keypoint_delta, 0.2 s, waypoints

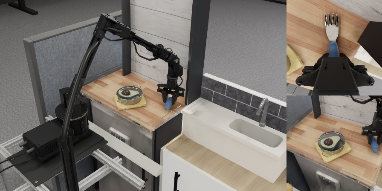R 97 629 1006, -4 100 -3, 94 3 -33, 22. Camera 657, 0 52 85, 100 0 0

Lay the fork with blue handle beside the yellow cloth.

R480448510528502495486500509
